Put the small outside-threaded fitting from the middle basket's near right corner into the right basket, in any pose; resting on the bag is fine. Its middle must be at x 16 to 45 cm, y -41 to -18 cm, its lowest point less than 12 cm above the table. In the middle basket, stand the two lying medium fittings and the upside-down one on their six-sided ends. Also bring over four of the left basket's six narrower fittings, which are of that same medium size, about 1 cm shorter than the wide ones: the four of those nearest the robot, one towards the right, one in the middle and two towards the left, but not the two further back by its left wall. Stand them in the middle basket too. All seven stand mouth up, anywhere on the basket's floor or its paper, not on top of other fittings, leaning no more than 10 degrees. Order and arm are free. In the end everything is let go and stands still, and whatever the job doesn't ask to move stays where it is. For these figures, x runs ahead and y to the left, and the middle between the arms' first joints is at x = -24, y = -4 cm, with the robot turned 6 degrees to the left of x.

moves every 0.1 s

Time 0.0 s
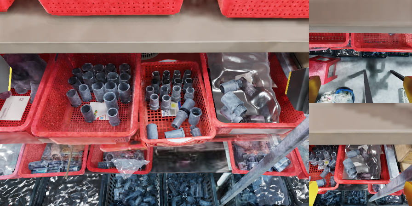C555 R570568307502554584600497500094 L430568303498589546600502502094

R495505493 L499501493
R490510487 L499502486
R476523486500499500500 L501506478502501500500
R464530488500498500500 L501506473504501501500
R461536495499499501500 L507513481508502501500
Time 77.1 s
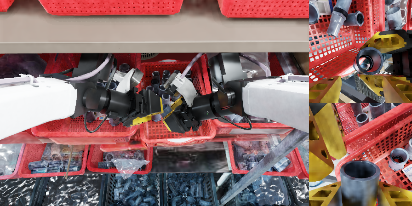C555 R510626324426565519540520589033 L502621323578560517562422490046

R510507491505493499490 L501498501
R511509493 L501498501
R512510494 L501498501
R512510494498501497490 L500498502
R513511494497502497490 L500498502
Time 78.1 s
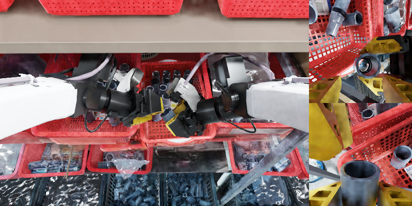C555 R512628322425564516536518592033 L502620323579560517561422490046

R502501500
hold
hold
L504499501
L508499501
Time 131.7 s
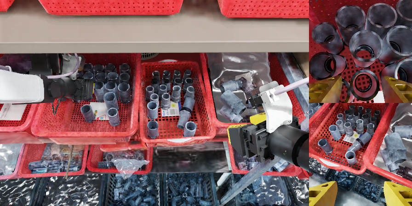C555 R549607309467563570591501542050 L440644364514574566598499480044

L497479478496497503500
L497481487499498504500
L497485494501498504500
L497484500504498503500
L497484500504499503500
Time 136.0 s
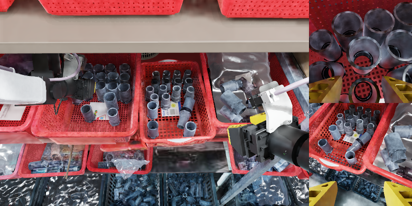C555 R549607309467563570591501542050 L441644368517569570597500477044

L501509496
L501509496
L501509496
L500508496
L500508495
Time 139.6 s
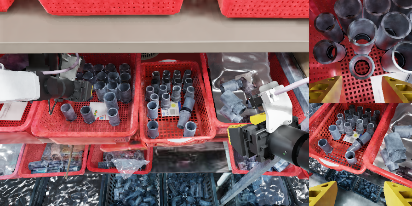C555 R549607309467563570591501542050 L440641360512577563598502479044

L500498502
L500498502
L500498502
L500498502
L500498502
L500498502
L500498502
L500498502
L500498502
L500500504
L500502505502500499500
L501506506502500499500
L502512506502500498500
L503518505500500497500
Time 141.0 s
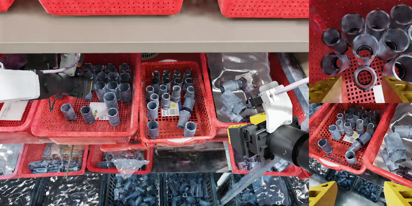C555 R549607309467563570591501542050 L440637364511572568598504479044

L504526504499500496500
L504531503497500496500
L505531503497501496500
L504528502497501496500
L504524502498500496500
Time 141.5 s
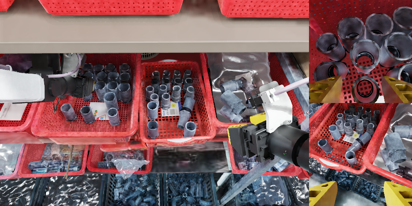C555 R549607309467563570591501542050 L441641367513570571597504478044

L504522499497500497500
L503521497496500497500
L503520496496500497500
L502519496496500497500
L502519496496500497500
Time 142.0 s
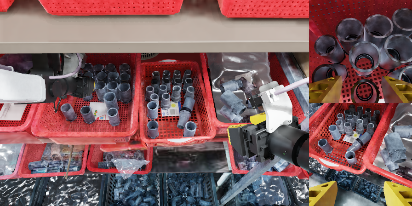C555 R549607309467563570591501542050 L441642368514569571597503477044

L502520496495499498500
L501517496496499498500
L501510498
L501505498
L501504498
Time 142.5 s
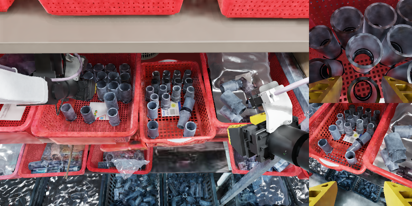C555 R549607309467563570591501542050 L441646367515571569598500479044

L501504498
L501504498
L501503498
L501502499
hold
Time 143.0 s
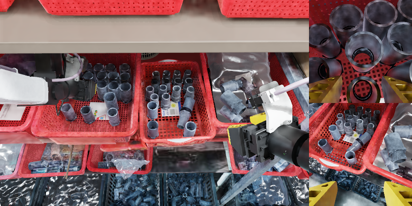C555 R549607309467563570591501542050 L441646367515571569598500479044

hold
L500502498
L500503496
L500504496
L500504496
L500504495
L500504495
L500504495
L500504495
L500504495
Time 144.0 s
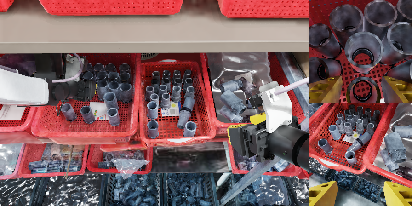C555 R549607309467563570591501542050 L441647367515571569598500479044

L500503496
L500501498
hold
hold
L500500499500500500460
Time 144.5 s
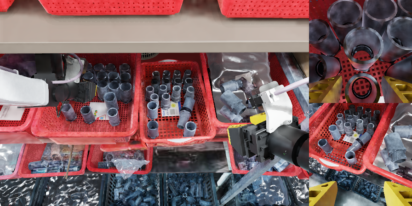C555 R549607309467563570591501542050 L441647366515571569598500478039

L500500499500500500460
L500498500500500500467
L499498500500500500467
L499498501500500500467
hold
L499476509504500501490
L498455518507501501490
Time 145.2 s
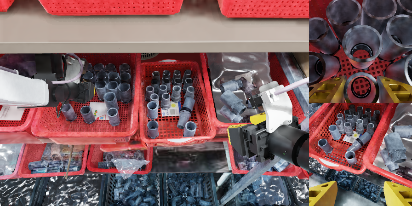C555 R549607309467563570591501542050 L442648366515572567598500478033

L499460509505500501490
L500466501506499501490
L504460491509497502490
L508458481511495503490
L517445475516491504490
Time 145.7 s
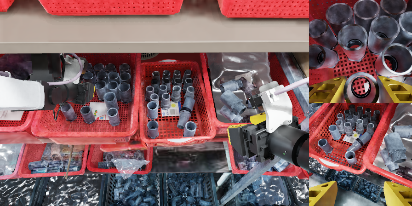C555 R549607309467563570591501542050 L444640359514570570597503478033

L522435471520488504490
L530434472521486502490
L534439476520484501490
L539450483519483499490
L542456487518482498490
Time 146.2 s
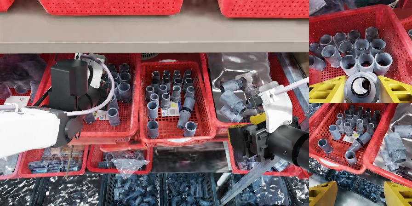C555 R549607309467563570591501542050 L465621348507551586598511485033

L547457498517481495490
L551454507517480493490
L554458513513480491490
L556468514509480490490
L550487511500481491490
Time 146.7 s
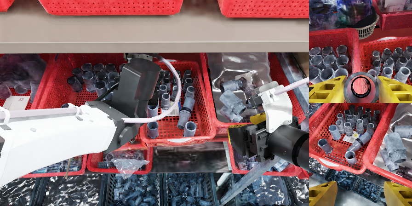C555 R549607309467563570591501542050 L493613347499544590600509497033

L545496511496482490490
L541499514493483489490
L540501515491485487490
L540508516489487486490
L540514516487488485490
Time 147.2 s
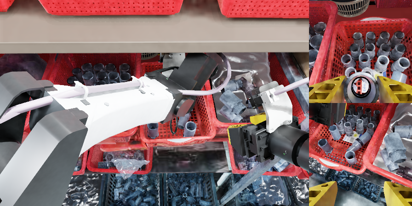C555 R549607309467563570591501542050 L510621349489564576599508509033

L526525509491490488490
L513532502495493492490
L504520500498495495490
L502508502501496497490
L501500502502496498490
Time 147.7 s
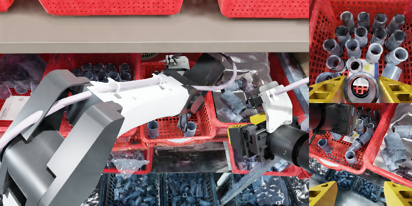C555 R549607309467563570591501542050 L515631349489572569599502513033

L500498503503496499490
L500498503502497499490
L500499503502497499490
L500499503502498500490
L500498503502498500490
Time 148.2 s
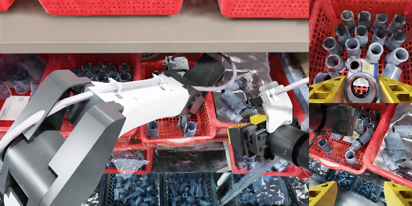C555 R549607309467563570591501542050 L515632349489572568599501515033

L500496503
L500495503
L501495503
L501496502
L501496502
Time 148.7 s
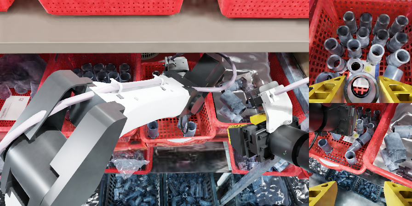C555 R549607309467563570591501542050 L514632349488571569599501516033

L502496502
L502500502
L502504502
L501511501499501501490
L500517500
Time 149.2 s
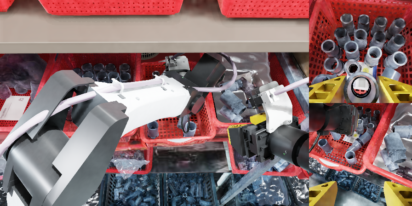C555 R549607309467563570591501542050 L515632350488570570599500516033

L500520500498500502490
L499522499498500502490
L499523498498500502490
L499522498498499502490
L498522497497499502490
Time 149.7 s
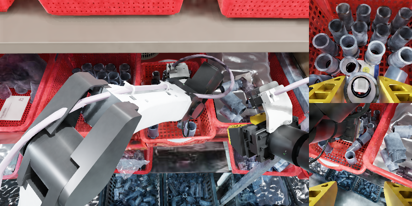C555 R549607309467563570591501542050 L515639350487571569599502517033

L498522498497499502490
L499518499
L499516499
L498516497
L498516495497500501490
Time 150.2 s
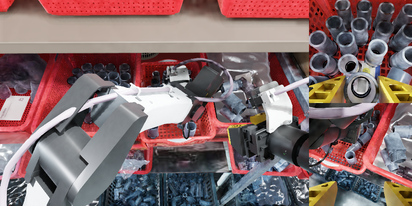C555 R549607309467563570591501542050 L516641351486570570598502518033

L498516495496501501490
L498516495496501501490
L498516495496501501490
L498516494496501501490
L498516494496501501490
L498516494496501501490
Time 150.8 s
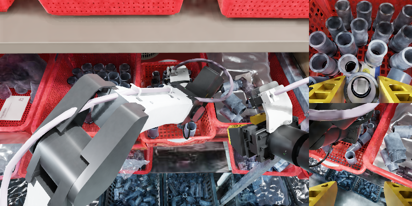C555 R549607309467563570591501542050 L516642352486570570598502518033

L498515494496501501490
L497515494496501501490
L497514494496501501490
L497514494495501501490
L497514494495501501490
L497514494496501501490
L497514495496501501490
L497514494496501501490
L497514494496501501490
L497514494496501501490
L497514494496501501490
L496505493495501501490
L496497493495501501490
L495491492495501500490
L494486490496501500490
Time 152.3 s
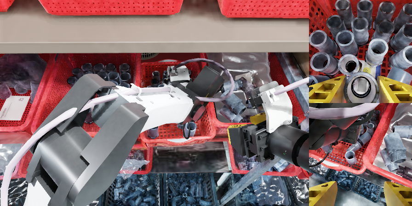C555 R549607309467563570591501542050 L516642351485571569598503518033

L495487491497501499490
L496487494
L496483498
L499474505505499498490
L498473506506498498490
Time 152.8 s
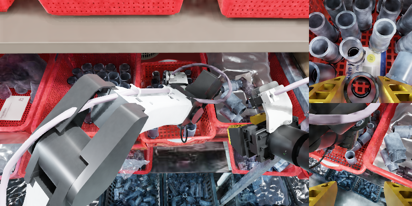C555 R549607309467563570591501542050 L515645347486576563599505515033

L498473506506498498490
L498473506506498498490
L499473506506498498490
L500476506505499499490
L500486504503499499490
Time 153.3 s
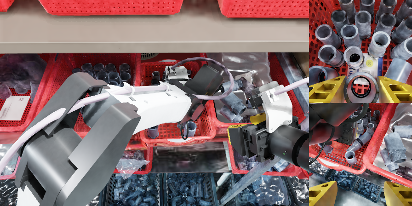C555 R549607309467563570591501542050 L515639348487573567599503516033

L500496502
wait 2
L500502501
L499504501501500501490
L499508500
L499512500
L497517498
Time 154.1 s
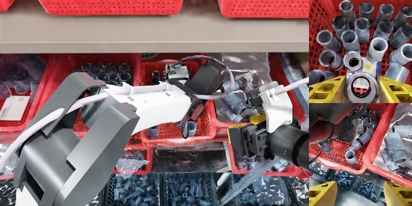C555 R549607309467563570591501542050 L515638349487571569598502517033

L497521497
L497525496497500502490
L497528496497500503490
L496530496497500503490
L495532495496500503490
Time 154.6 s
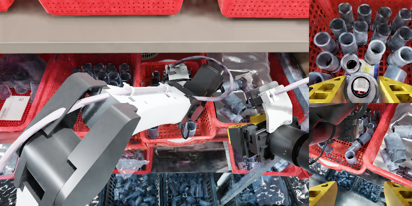C555 R549607309467563570591501542050 L515639350488570570598500517033

L494532494495500504490
L495529494495500504490
L496527494496501504490
L496526494496501503490
L496526494496500503490
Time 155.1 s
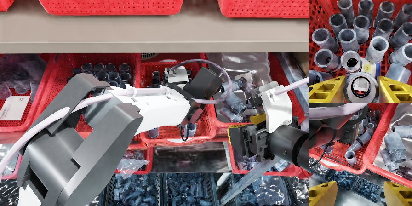C555 R549607309467563570591501542050 L515642349487571569598501517033

L496522495496500503490
L498513497498500502490
L499504499
hold
L500500500500500500514
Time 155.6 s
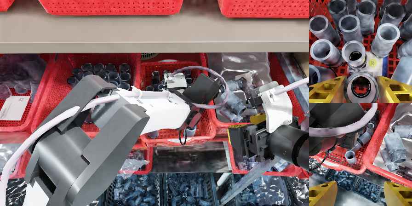C555 R549607309467563570591501542050 L514646348485572567598504517034

L501500500500500500509
L501500500500500500507
hold
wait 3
L505485506502500498500
L510470512505500495500
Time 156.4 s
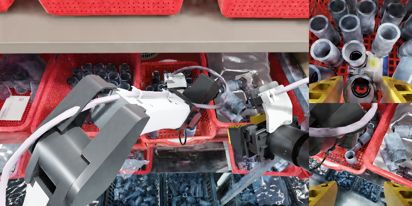C555 R549607309467563570591501542050 L514646348485572567598504517042

L512464512505500495500
L513460511505500495500
L501460502502501498500
L490458496501501499500
L472444492502503498500
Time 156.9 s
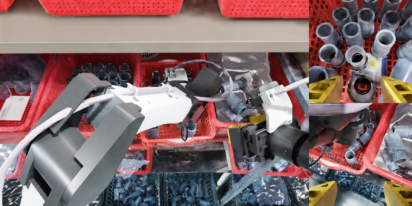C555 R549607309467563570591501542050 L513640347484573566598506517042

L455435490502506497500
L440440491501508497500
L436450492501509497500
L436470488499512498516
L438485485497514499516
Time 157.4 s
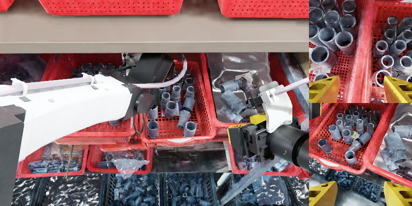C555 R549607309467563570591501542050 L485624343488574567599503514053

L439498484494515499508
L442504485493516499500
L445505495491517498490
L447504504490518497490
L455506507487518497495
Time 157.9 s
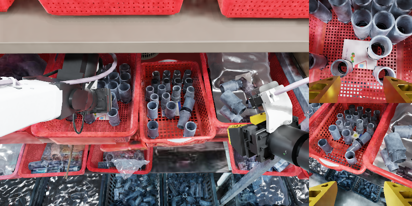C555 R549607309467563570591501542050 L455630339493584554600505505048

L465509510485517498500
L486510516490515497500
L498510519496513497500
L505510507498509497500
L505510495497506497500
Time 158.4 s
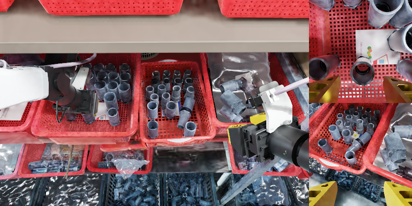C555 R549607309467563570591501542050 L447638341499592540600504494048

L504504495498504497500
L503502496499504497500
L503501497500503497500
L502500497500503497500
L502500498500502498500
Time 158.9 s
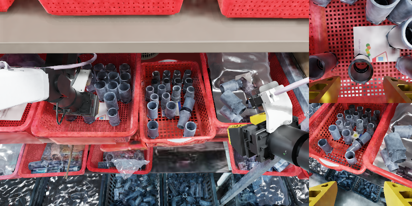C555 R549607309467563570591501542050 L448639340500592539600503492048

L502498499500502498500
L502498499
L501498500
hold
hold
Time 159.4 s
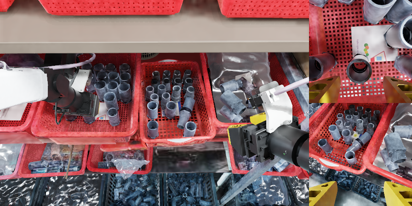C555 R549607309467563570591501542050 L448639340502592539600502491048

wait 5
L499501499
L498503499501500500500
L497507500
L497509502502500499500
L499511504
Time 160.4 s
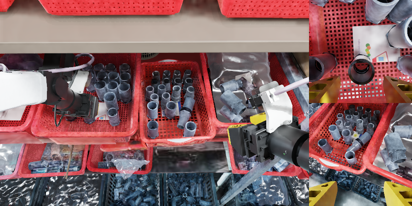C555 R549607309467563570591501542050 L447641340502591541600501491048

L500515504
L501518504
L501521504
L501518504
L501515504
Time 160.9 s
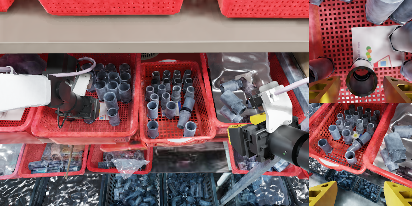C555 R549607309467563570591501542050 L447645341503591540600501491048

L501511504
L501508503
L501506503
L501505503
L501506503
L501505503
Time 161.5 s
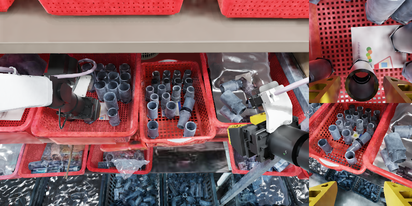C555 R549607309467563570591501542050 L447647341503592540600501491048

L501504503
L501501503
L500499504
L500498504
L500498503
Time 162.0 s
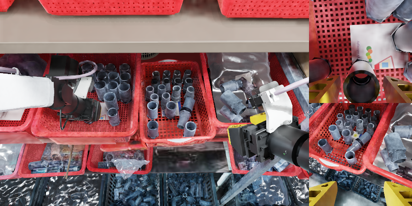C555 R549607309467563570591501542050 L447648341503592539600501491048

L500497503
L500498503
L500498502
hold
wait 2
L500500500500500500460
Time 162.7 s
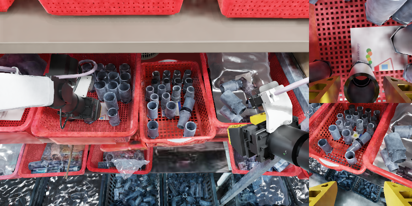C555 R549607309467563570591501542050 L447648342503592540600501491040

L500500500500500500460
L500500500500500500468
L500500499500500500468
L500500499500500500468
hold
L499483505502500500490
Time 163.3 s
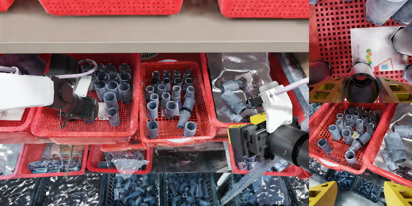C555 R549607309467563570591501542050 L447647342503592540600501491033

L499466511504500500490
L501466506505500500490
L504469500508501501490
L512465492515502502490
L520463485520504502490
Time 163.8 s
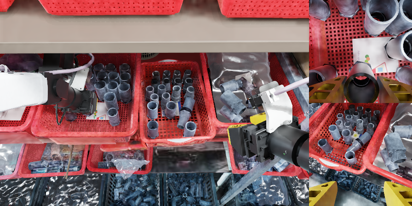C555 R549607309467563570591501542050 L448638343504587549599502489033

L528460480521505503490
L531460480522505503490
L533462481522504503490
L533464480521503502490
L542465480521503501490
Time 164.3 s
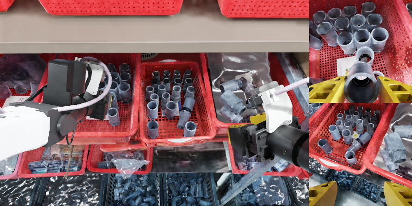C555 R549607309467563570591501542050 L464622339509565575598509480033

L549465481521504500490
L557468485517505499490
L559471490514504499490
L555485493507504499490
L552495497502504499490
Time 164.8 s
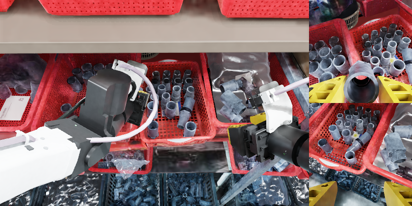C555 R549607309467563570591501542050 L490613335521549585594514469033

L546513502492505500490
L543524502485507501490
L534522503482507502490
L530516503480507501490
L526506504481506500490
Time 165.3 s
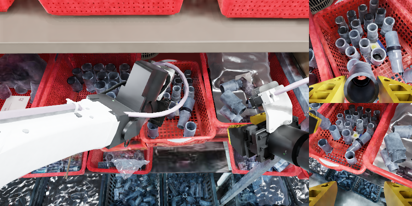C555 R549607309467563570591501542050 L502623336523571567590511457033

L524500506481506499490
L520500506482505499490
L518502505483505499490
L511508505489503499490
L507513504493502498490
